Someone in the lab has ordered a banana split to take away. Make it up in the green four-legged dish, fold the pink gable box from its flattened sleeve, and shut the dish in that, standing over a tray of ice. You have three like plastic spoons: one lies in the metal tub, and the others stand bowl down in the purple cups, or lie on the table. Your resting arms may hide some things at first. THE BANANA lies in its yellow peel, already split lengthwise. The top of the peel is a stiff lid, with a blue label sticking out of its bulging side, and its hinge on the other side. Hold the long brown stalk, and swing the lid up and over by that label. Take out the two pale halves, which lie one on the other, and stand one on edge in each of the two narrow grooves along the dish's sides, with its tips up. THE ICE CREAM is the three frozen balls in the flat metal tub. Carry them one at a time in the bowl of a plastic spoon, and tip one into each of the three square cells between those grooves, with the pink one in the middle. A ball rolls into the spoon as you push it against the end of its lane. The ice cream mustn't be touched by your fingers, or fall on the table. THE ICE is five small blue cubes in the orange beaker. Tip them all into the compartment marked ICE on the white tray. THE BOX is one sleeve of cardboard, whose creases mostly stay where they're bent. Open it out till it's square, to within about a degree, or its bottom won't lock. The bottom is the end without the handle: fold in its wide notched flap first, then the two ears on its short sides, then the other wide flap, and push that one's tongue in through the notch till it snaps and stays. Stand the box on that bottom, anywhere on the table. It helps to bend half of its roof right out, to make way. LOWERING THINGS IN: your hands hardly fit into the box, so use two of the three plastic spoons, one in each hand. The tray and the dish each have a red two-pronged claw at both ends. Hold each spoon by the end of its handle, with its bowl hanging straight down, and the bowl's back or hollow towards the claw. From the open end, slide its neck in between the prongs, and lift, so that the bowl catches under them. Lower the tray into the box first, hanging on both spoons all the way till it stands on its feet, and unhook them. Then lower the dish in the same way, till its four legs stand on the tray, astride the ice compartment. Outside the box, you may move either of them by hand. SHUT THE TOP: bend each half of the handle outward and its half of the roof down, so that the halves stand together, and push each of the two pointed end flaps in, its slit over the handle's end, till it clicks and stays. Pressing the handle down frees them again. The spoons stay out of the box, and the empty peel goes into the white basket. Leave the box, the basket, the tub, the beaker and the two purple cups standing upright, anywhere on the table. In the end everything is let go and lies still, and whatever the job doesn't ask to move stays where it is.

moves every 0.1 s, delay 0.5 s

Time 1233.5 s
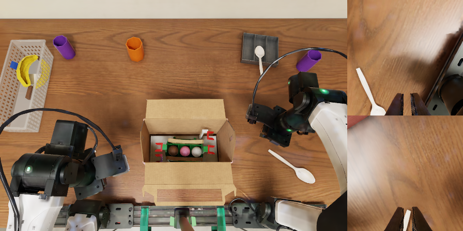C571 R567668294478597499540510591009 L452655262514599507535502406004

R466484515514496531500 L538499498509514469500
R467484513513497532500 L537498499509514468500
R468482513513497532500 L535499499509513468500
R469481513512497532500 L533499500508513469500
R476482509509497525500 L526494501507509476500
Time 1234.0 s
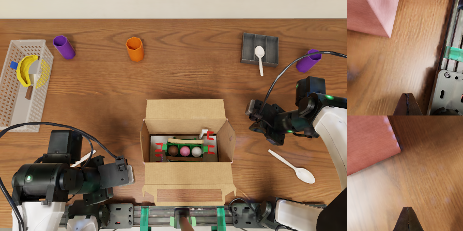C571 R558666298448585511534509594000 L463657258544590505522495402000

R478482507508498524500 L518489502507505483500
R480482508509498522500 L512487503506502488500
R480483507508498522500 L509489503505501491500
R484484504505498518500 L507491503504501492500
R485484503504499517500 L507492503503500493500
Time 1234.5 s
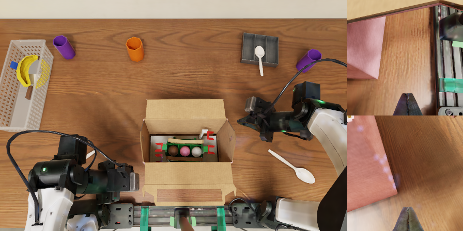C571 R549665303424562519529506596000 L473663257570572499505494400000

R486485504504499516500 L505493502502500494500
R485486503503498517500 L504495501501500496500
R484486502502498517500 L502497501
R484486501502498517500
R486486499499498514500
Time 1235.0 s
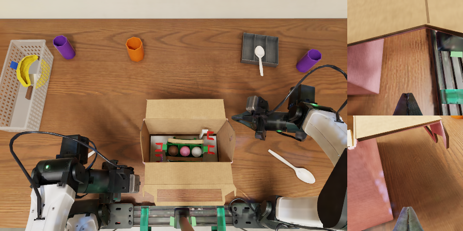C571 R544664306414545523527502596000 L476661257576565500501498400000

R489487497497498512500
R492488497498498509500
R493489497499497507500
R493490498499497507500
R494490499501498506500
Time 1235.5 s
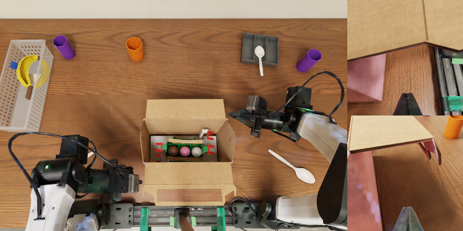C571 R541663309409533526527497596000 L477660258579562501501500400000

R495490501502498505500
R497492500501499503500
R498495500
R499497501
R500497501
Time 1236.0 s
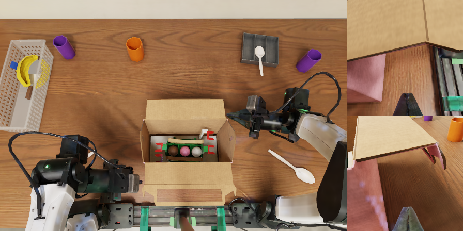C571 R540662308407529524526502596000 L477660258579562500501499400000

R500498501
R501498501
R501498501
R501498501
R501498501
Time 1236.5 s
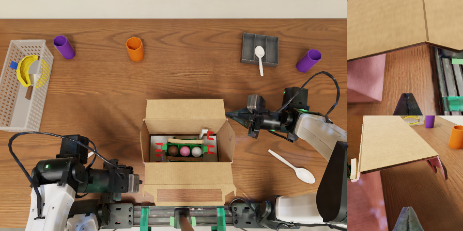C571 R539660308406525523525503597000 L477660258579562500501499400000

hold
hold
hold
hold
R494500501 L507499500
R488500501 L513499500
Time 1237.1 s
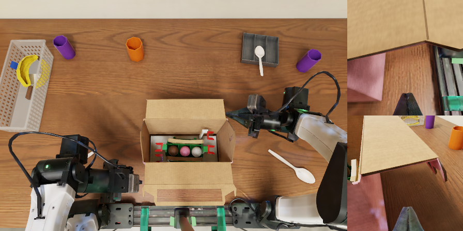C571 R539660308406525524525502597000 L477660258579562500501499400000

R482502497496500500500 L518499499
R480509491489501501500 L519500496495497500500
R483511491487502501500 L516503494492496500500
R486511492487503501500 L513505493490495500500
R492511493488503501500 L508505494491495501500
R495511494489503501500 L505504495493496501500
R498509499490499495500 L502499493495493502500
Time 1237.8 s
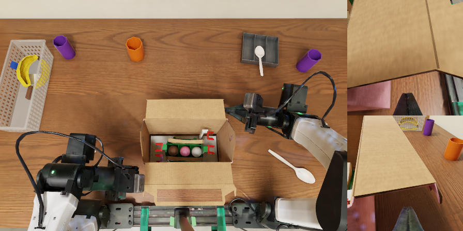C571 R535657310406524524523491597000 L481659260578562502497507400000

R498506504490496490500 L501495491496490502500
R499498515500492486500 L500491491497487503500
R500496522507490484500 L499490492496485503500
R500494519508488483500 L498488495495484504500
R500491516508488482500 L498485498495483504500
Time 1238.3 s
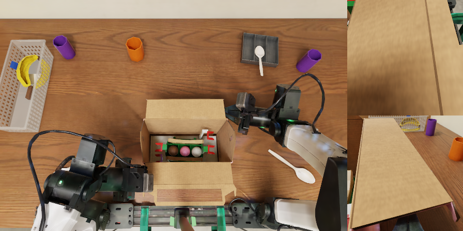C571 R531658309406524523524500597000 L486658259578562502501502400000

R501487511508487483500 L498478504497482503500
R501486507507487483500 L498474509498482503500
R501486497506487483500 L497472515499481503500
R501486488505488483500 L497472517499482503500
R502489481505488483500 L497476520498482503500
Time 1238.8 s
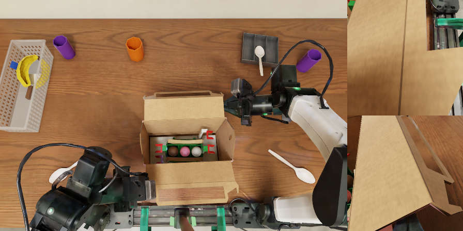C571 R530653312409541510515510598000 L486655255575565510512502401000

R502490476505488483500 L498479521499483503500
R502492474506488483500 L498481521499484503500
R501495474506488484500 L499482522500485502500
R501501476506488484500 L499484523501485502500
R500505477505488484500 L499486522501485502500
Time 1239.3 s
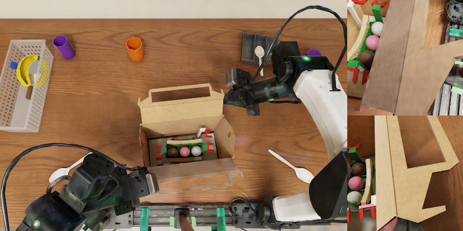C571 R531643309421561496500506600000 L486646258569569523532500405000

R500509478503488484500 L500486522502485501500
R501511482503490485500 L499488521502485501500
R503511487502493488500 L499489517503488501500
R503512489501494490500 L499490517503488501500
R503513489499495491500 L499490517503487501500
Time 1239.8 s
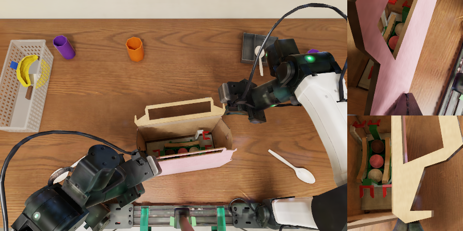C571 R531640299437577490486501599000 L485643265560574531548498412000

R503513490498496493500 L499490516503489501500
R503511492498497495500 L499491516503489501500
R503510493497498497500 L499492516504489500500
R502509493497498497500 L499493515504489500500
R502509493497499497500 L499493513503489501500
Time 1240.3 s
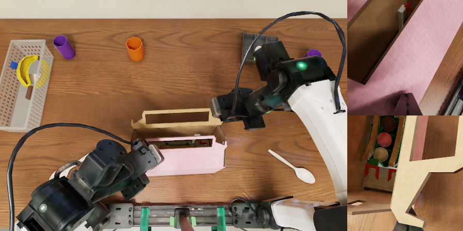C571 R531641295448585489477498597000 L485643269554576536558497418000

R502509493497499497500 L499495512502490501500
R502508494497499498500 L499493511503492500500
R501505497 L499492509504494500500
R500503499 L499491508504496500500
L500491507504497500500
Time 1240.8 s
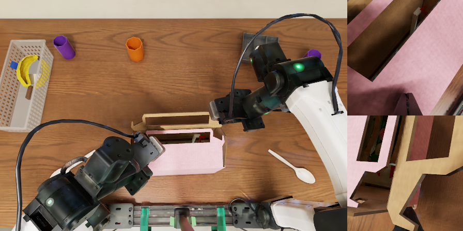C571 R531642294451587488474499597000 L485643273548578541567498426000

L500491506504497499500
L500491506504497499500
L501491505503498499500
L501493503
L502496501
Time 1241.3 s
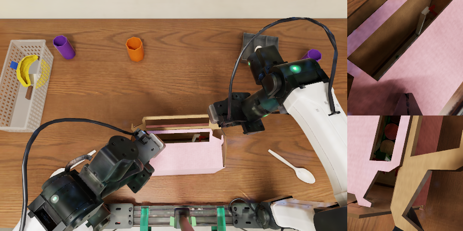C571 R532644293453587486474501596000 L485644274545579542570498429000

L501499499
hold
hold
hold
R509496502 L497488495
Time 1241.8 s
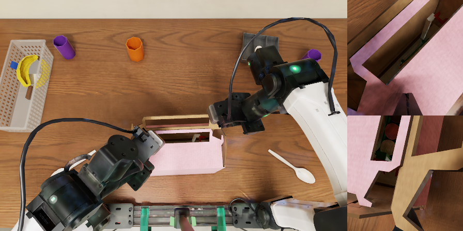C571 R532644292453587486473501596000 L485642276544577546572500431000

R518491503 L493478491
R524487506 L488470489
R526483511504500501500 L485470488501501499500
R517475510506502499514 L477479494503502497500
R508469506507505497510 L470489500504504496500
R503465503506507496516 L470504500504508496500
R503463500506511495509 L478514497504514495500
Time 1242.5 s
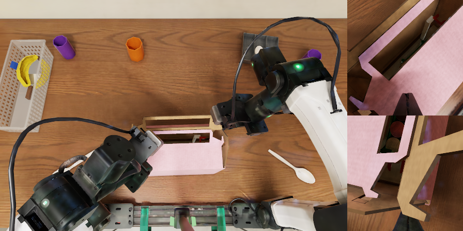C571 R535643291453587482473506596000 L483637274544577546572500431000

R493468499506511495529 L486526493504517495500
R484475497506510495525 L491536491503519495500
R478481496504510496536 L496536492504519495500
R479484497503511496525 L498533494505517494500
R486485501504510497511 L503524494504515494500
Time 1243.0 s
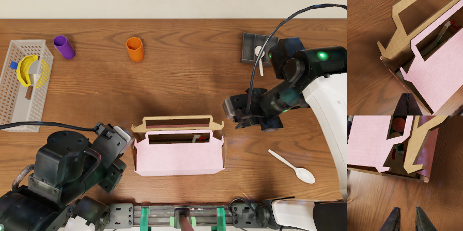C571 R540635292454587484477506597017 L470630276542573554578501437000

R487484501504510498525 L506516494502512495500
R487484502505509498525 L509510494501509495500
R486484501506508499512 L508509494499506495500
R492485502506508499500 L506510494498503495500
R494485503505508499500 L505510494497502495500
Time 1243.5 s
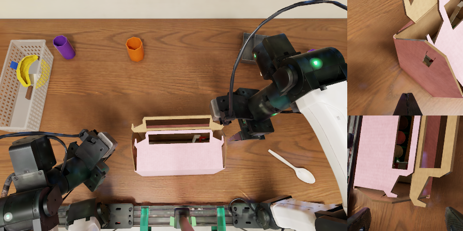C571 R532630288458590487483506598067 L461641276548570552572502431000

R494484503506507500500 L505510494496501495500
R493484504506506500500 L504507496497501496500
R493485503506506500500 L503504498
R493485504506505500500 L502502498
R493485504506505501500
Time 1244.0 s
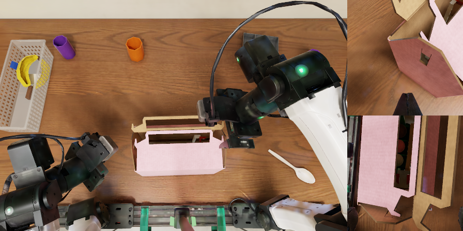C571 R526629287460591489488507599091 L462642276553568551567504426000

R495486505506505501500
R498487505505505501500
R499487505505504501500
R500487506506504501500
R500488505506503501500
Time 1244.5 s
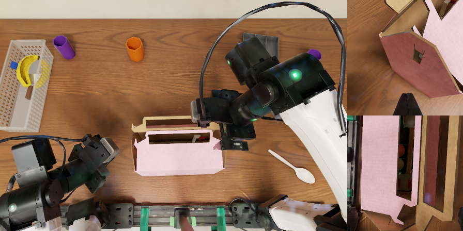C571 R522628286462592491491506599091 L463644275556567549566500425000

R500488505505503501500
R500489504505502501500
R501492502504501501500
R501496501
hold
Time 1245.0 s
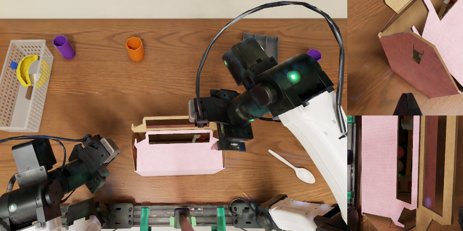C571 R522628286462592492493506600091 L463644275556567549566500425000

hold
hold
hold
R496509499
R493517498499501500500
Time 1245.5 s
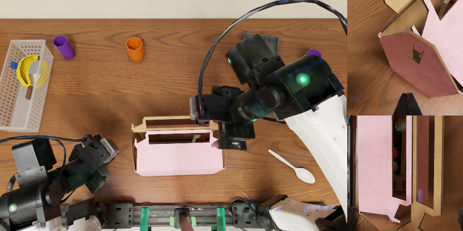C571 R522625287461592497495501600091 L463644275556567549566500425000

R493523494
R498521492496501498500
R499519493496501498500
R499517493497501498500
R499517493497501498500
R500517493497501498500
R501517494497501498500
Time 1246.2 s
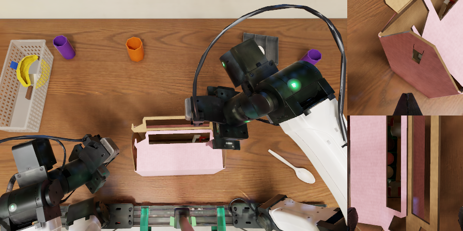C571 R519628288460591499495499600091 L463644275556567549566499425000

R500516494496501498500
R500516493496501498500
R501515494497500498500
R502513494497500498500
R503510494497500498500
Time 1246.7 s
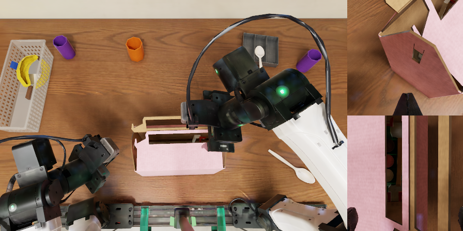C571 R517632288459591500496498600091 L463644275556567549566499425000

R503508494497500498500
R503508494497500498500
R503508494497500498500
R503507495
R502504497
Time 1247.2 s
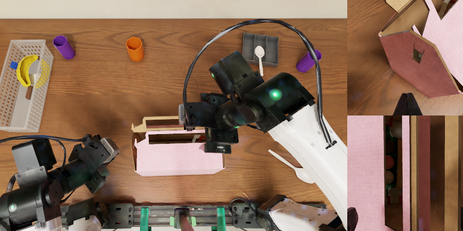C571 R516634288460591499496499600091 L463644275556567549566499425000

R501502498
hold
hold
R501501496500500500495
R501502494500500500495
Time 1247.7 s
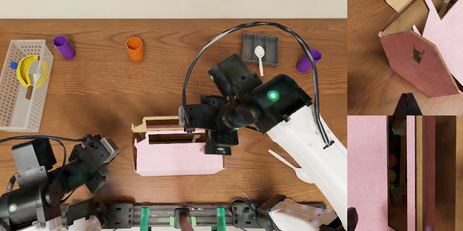C571 R517636286461592498496501600091 L463644275556567549566499425000

R500503492500500500490
R500503493500500500490
R499504494500501501490
R499505494501501501490
R499505495501501501490
R499506496500500500490
